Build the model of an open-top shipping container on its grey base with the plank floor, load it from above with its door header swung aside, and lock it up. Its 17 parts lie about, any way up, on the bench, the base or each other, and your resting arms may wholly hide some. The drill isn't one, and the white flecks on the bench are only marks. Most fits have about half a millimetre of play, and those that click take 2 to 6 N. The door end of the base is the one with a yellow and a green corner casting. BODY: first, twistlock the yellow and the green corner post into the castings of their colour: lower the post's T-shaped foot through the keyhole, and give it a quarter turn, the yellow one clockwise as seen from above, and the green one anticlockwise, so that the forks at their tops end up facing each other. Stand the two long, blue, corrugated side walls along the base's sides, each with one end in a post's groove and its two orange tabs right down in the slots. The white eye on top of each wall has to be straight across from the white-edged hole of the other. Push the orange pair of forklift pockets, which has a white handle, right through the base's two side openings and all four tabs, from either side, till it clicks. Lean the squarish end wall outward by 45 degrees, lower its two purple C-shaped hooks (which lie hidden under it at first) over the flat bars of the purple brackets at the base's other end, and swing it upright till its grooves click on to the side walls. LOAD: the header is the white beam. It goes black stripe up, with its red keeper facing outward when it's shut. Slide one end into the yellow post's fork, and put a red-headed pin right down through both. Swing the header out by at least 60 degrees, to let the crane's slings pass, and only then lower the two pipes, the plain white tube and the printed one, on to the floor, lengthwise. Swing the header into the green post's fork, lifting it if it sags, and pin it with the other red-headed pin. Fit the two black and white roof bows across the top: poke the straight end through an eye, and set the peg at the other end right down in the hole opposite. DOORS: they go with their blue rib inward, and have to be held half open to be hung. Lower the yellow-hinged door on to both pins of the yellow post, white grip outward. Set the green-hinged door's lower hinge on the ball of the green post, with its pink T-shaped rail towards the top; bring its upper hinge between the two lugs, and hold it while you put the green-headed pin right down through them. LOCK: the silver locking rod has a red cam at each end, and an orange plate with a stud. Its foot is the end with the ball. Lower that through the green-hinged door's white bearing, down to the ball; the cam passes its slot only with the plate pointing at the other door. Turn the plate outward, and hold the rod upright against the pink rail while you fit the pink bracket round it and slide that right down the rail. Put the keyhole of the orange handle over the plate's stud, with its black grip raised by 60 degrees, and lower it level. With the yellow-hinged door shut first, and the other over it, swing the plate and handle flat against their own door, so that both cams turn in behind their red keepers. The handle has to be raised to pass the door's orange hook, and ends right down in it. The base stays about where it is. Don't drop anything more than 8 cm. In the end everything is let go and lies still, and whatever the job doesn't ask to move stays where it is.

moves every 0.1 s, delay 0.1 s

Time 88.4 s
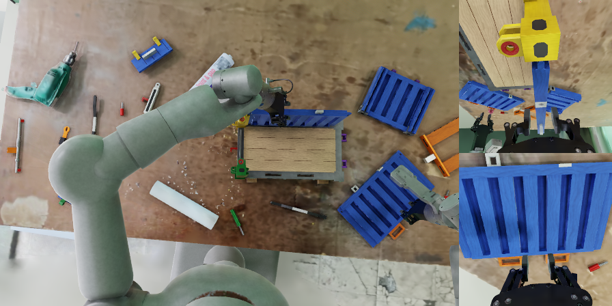C583 R633771242501600502572498569028e628689162 L541735305550587498502501600030e445669261

hold
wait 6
R499503500
R499505500499500501500
R499507500
R499507500
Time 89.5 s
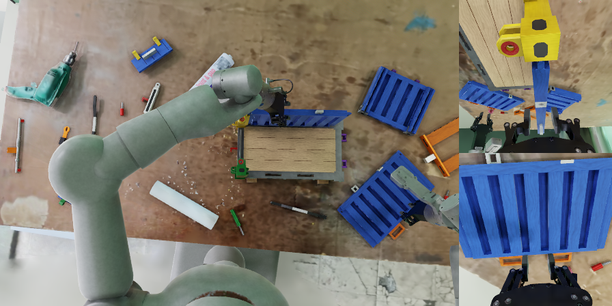C583 R633773242500600501573499568028e628689162 L541735305550587498502501600030e445669261

R498507500
R498507500
R498507500499500500500
R498507500
R499505501
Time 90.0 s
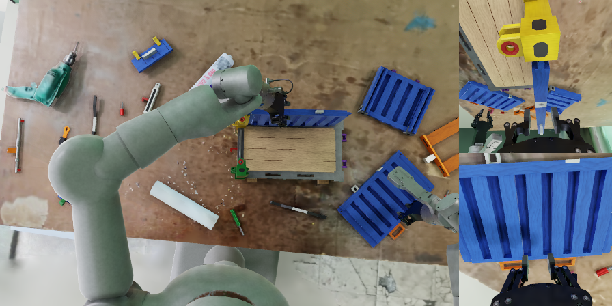C583 R632776241500600500573500568028e628690163 L541735305550587498502501600030e445669261

R500506501
R500506501
R500507500
R500507501
R499507501
